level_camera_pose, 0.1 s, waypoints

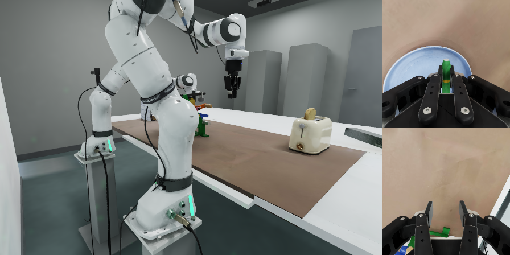R 195 55 941, 0 100 0, -59 0 -81, 45. L 0 252 1606, -1 95 -32, 0 -32 -95, 14. Camera 327, 0 22 98, 100 0 0
R549514485500600500441500419045 L500563652499595468500468405014

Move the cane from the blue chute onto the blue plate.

R549513485500600500442500418045 L501568655500595469497469405000
